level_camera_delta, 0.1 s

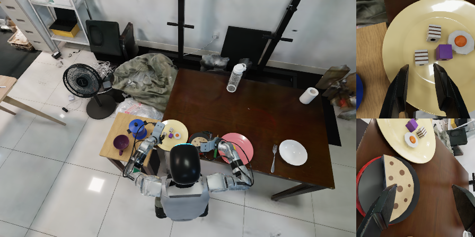R 139 1049 455, -69 51 51, 3 -69 73, 76. L -109 1099 505, 36 68 64, 88 0 -48, 32. Camera 1163, 0 87 49, 100 0 0

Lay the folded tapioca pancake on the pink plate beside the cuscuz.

R509511503457507503501 L500501499500500500501
